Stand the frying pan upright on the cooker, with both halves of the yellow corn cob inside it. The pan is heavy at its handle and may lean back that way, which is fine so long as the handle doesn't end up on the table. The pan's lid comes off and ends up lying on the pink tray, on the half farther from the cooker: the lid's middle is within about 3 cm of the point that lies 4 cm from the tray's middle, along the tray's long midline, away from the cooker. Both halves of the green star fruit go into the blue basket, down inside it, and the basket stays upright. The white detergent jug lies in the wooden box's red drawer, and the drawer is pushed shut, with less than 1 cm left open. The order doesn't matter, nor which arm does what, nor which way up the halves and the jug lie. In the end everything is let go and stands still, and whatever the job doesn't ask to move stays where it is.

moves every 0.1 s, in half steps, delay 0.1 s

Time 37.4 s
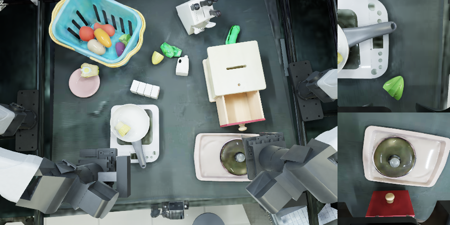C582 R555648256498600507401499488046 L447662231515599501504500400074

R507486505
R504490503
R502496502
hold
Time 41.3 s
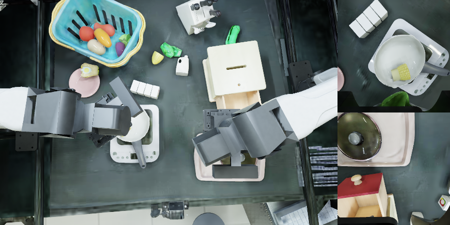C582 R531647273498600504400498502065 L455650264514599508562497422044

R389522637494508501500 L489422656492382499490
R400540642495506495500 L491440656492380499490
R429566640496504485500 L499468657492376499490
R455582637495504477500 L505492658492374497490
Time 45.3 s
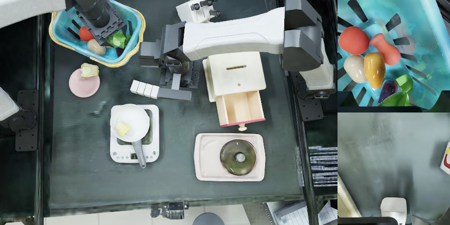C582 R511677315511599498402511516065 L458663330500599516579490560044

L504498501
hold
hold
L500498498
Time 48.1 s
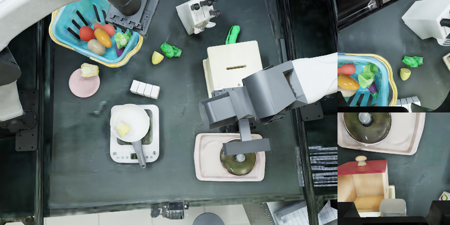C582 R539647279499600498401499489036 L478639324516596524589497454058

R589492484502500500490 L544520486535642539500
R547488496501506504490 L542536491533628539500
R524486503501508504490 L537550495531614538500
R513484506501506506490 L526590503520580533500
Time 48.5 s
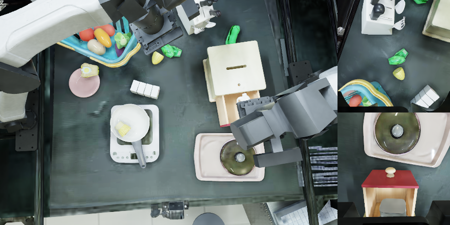C582 R552648275502600499401502484036 L486641320520595525540516410058

R511484506499506506490 L521630509512554528500
R511484506499504506490 L517632512507530523500
R511484506499504506490 L520608513506518515500
R509486505499504504490 L526562514508510503500
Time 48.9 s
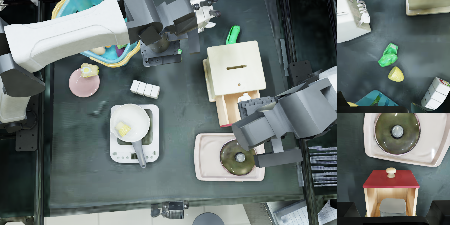C582 R552647275501600499401501486036 L487656319512597523512521403058

R507490505 L523532509508508499500
R505496505 L517520506506506499500
R501500504 L514518504506506501500
R500500502 L508518503506504503500
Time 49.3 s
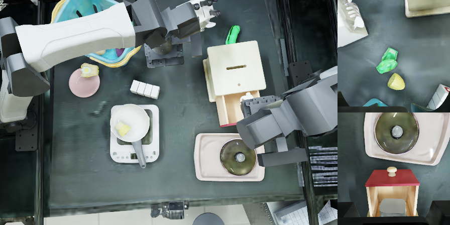C582 R553646275500600498401500487036 L489660320513596523511522403058

L506518501505504505500
L504518503503504504500
L504516499
L503514496
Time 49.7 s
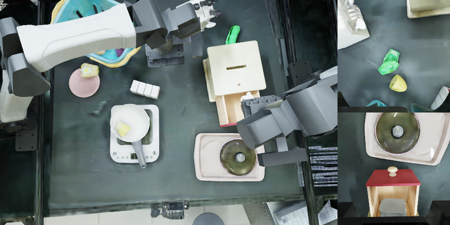C582 R554646276500600499401500487036 L489661321513596525510524403058

L503508496
hold
hold
hold
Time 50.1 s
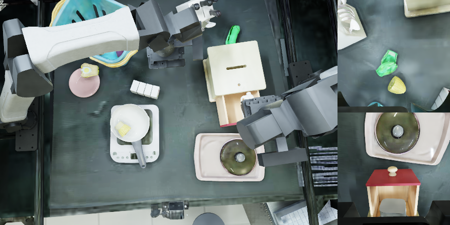C582 R554646276500600499401500487036 L490662320512596525508524403058

hold
R498516500 L502518502
R498534500 L503538506
R498560500 L503562508
R489576494 L505578511
R477580491497500510490 L506570513
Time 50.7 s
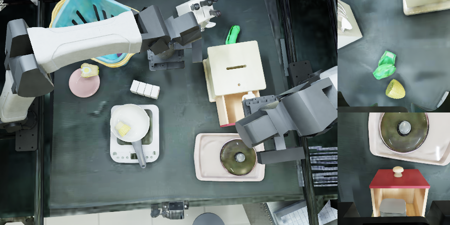C582 R556651277504600501401505487036 L489668320511596525507524403058

R469582488494500513490 L510556513
R464570497494500513490 L513528512503498494500
R462558509494500511490 L513508512503498492500
R460544515494498511490 L507500511503498494500
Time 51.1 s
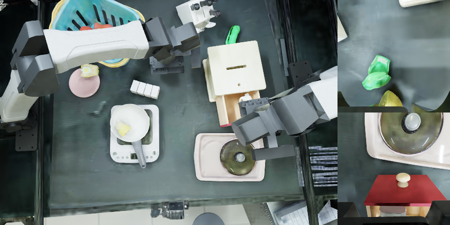C582 R557662278504600502401504488036 L490677320511596525507524403058

R463540521495498509490 L501498508
R468530512497496508490 L497498506
R473522503497494508490 L497498506
R476516495497494508490 L497498506
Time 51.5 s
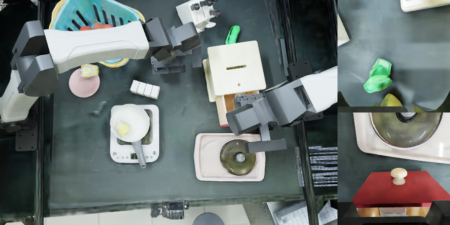C582 R555666282502600501401502489036 L491677321512596525507525403058

R480516495497496506490 L497496506
R482514498497496504490 L497496506
R484512498 L497496506
R486512498 L497496504
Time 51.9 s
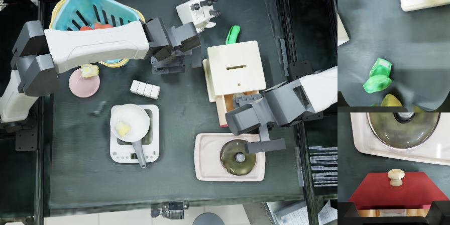C582 R554666281501600500401501488036 L491677321512596525507525403058

R492508499 L500496502
R496504499 L500494500
L502494500
L502494500
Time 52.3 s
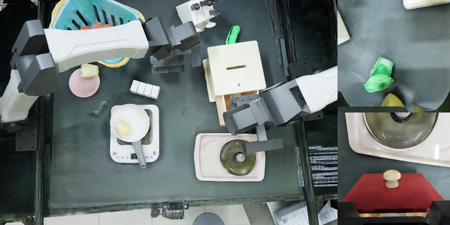C582 R552667281499600499401499486036 L490678322512596525508525403058

L502494500
L502494500
R502500498500500500514 L502494500500500498485
R502500498500500500511 L502494500500500498485
R502500500500500500511 L502494500500500498460
L502494500500500498460
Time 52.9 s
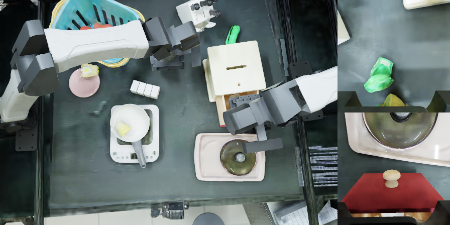C582 R552668281499600499401499486046 L490678322512596526508525403038

R502480498 L502494500498500498463
R502462498 L502494498498500498465
R503418496 L502474498498500498465
R503372494 L502456498498500498465
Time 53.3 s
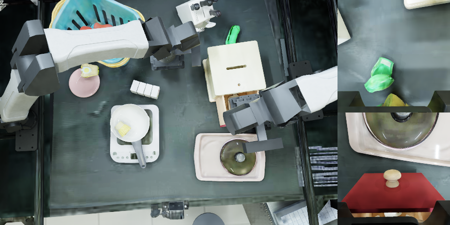C582 R553667281500600500401500486045 L490678322512596526508525403035

R507360477502502502500 L496416473498502498490
R523370465506502501500 L487378448
R547420423519502496517 L471370397498508498490
R557460393529506494517 L461380354498512498490
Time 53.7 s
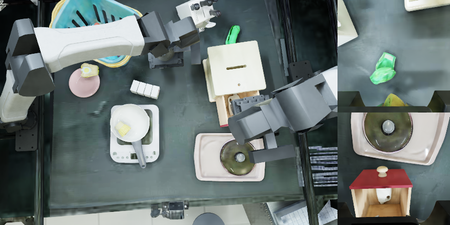C582 R549649275495600498401495484050 L489669320513596526508525404035

R550514396537510495507 L450410318498514502490
R535546416540518499500 L437442310497512510490
R518580468539522507500 L431464321496506514490
R499598496536520515500 L428472331498504514490
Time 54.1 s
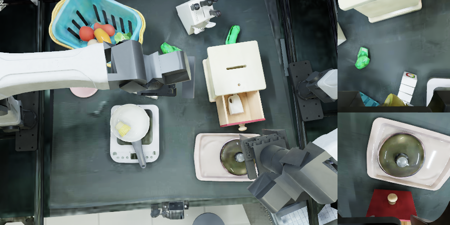C582 R557653256500599516402503479062 L485652293521595524498525403035

R487596522526514518500 L429480353500500512490
R481588536522510517500 L435484370501500508490
R473552553510506517500 L450524421503496508490
R465522564502504516500 L467564463503492508490
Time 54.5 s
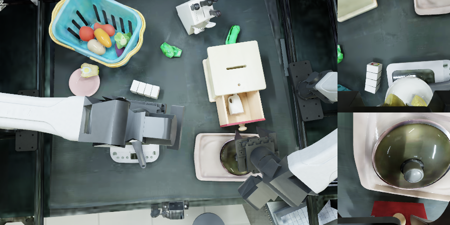C582 R558670262499594534401504485062 L477649266521595521490524403035

R461502582498504514500 L482582496503490506490
R460486587496498514500 L503580504504492501490
R461478580494494513500 L520562505503494496490
R462478576496492514500 L524556505503494494490
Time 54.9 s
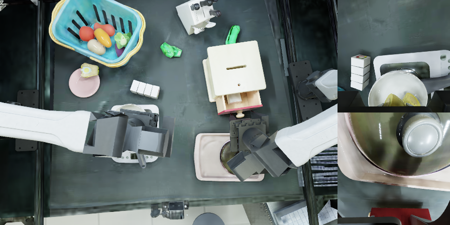C582 R556673276500594534401504490062 L473658266516596522490524403035

R465480562498490512500 L518544504502494498490
R469482552498490512500 L510540503
R472482541500490512500 L504532503501496504490
R473482535500492512500 L502528502501496504490
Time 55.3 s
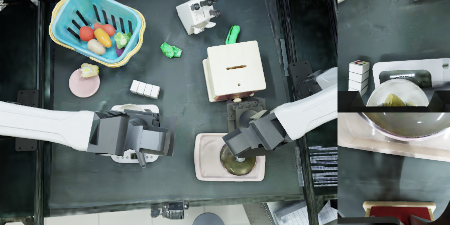C582 R554672286500594533401504490062 L476661266520595522492524403035

R475482523500494512500 L497528504503496506490
R478484513501496510500 L496526501503496506490
R487476490501496510500 L496524501503496506490
R492468469501496510500 L496518501
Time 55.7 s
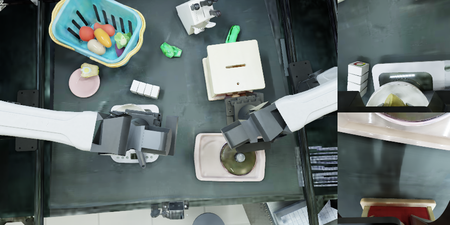C582 R553672289499595532401503488062 L476663266519595523492525403035

R495438445495498507500 L498508500
R498408425489500509500
R503362430475504503500
R519334446466506496500
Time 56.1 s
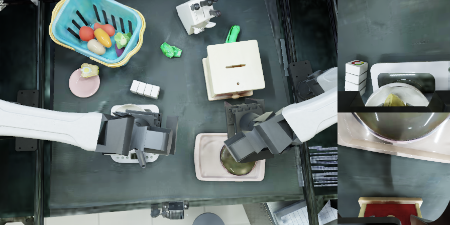C582 R550666281493595530401498484062 L475665267517596524493525404035

R534346470467506492500
R543376483473504488500
R548434502486504482500
R543468508494502481500
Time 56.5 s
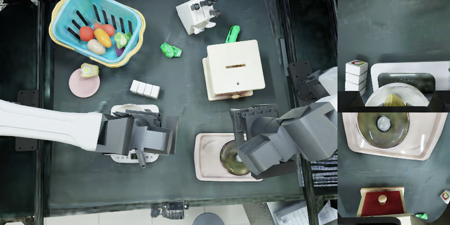C582 R549645273490598515401492485062 L475665267517596524493525404035

R533482508498502486500
R524482503497502492500
R516482500
R514482500
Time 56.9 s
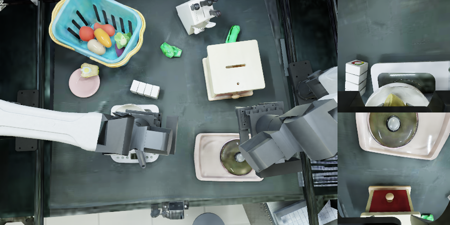C582 R552644274496599514401498486062 L475665267517596524493525404035

R510482499
R506486501
R504490501
R502494500
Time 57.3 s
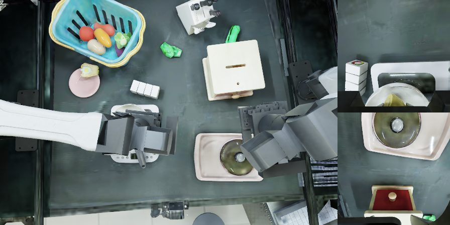C582 R553642274498599514401500486062 L475665267517596524493525404035

R500494500
R498496500
hold
hold
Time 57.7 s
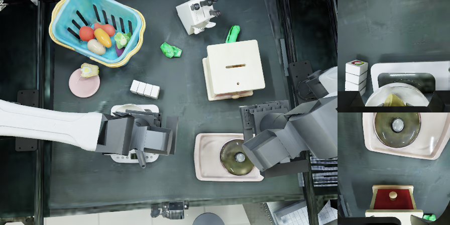C582 R553642274497599513401499486062 L475665267517596524493525404035

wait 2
L502498500500500500515
L502498500500500500515
L502498500500500500515
hold
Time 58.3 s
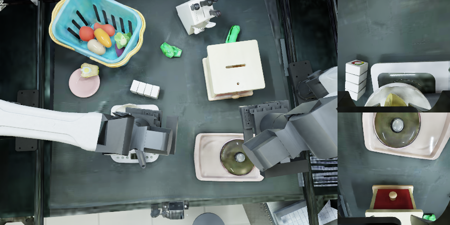C582 R553642274497599513401499487062 L475665267517596524493525404052

L500478498
L499458496
L493410491
L483372490
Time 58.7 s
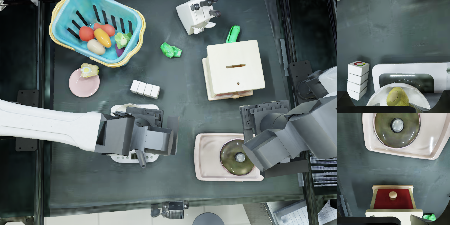C582 R553642274497599513401499487062 L477662266518595524494525403050

L473374488
L463394491499500508500
L452438498500500512500
L453464502500498512500
